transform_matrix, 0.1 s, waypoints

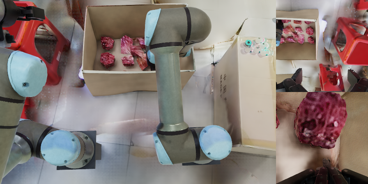R 452 -119 58, -45 -8 -89, -89 -3 46, 0. L 368 322 814, 48 0 -88, 0 100 -1, 88. Camera -47 4 1377, 29 -1 -96, -4 -100 0
right matrix: 0.068 -0.890 -0.451 0.452 -0.996 -0.034 -0.084 -0.119 0.059 0.455 -0.888 0.058; gripper: 0.000
left matrix: -0.879 -0.002 0.477 0.368 -0.005 1.000 -0.005 0.322 -0.477 -0.006 -0.879 0.814; gripper: 0.088

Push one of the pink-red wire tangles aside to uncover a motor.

right matrix: 0.052 -0.885 -0.463 0.449 -0.998 -0.034 -0.048 -0.096 0.026 0.464 -0.885 0.055
